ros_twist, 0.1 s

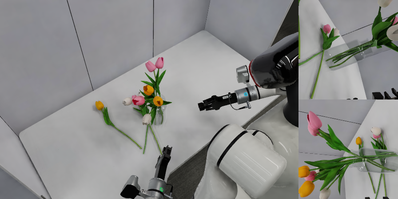R 287 -63 174, 51 79 -34, -7 -36 -93, 25. L 240 169 141, 62 -76 -18, -13 -33 94, 0. Camera -53 465 1021, 47 -36 -80, -61 -79 0

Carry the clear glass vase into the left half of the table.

right_twist: {linear: {x: 0.026, y: 0.002, z: -0.036}, angular: {x: 0.05, y: 0.63, z: -0.34}}
right_gripper: {position: 0.025}
left_twist: {linear: {x: 0.064, y: -0.026, z: -0.057}, angular: {x: -0.04, y: 0.40, z: 0.24}}
left_gripper: {position: 0.000}
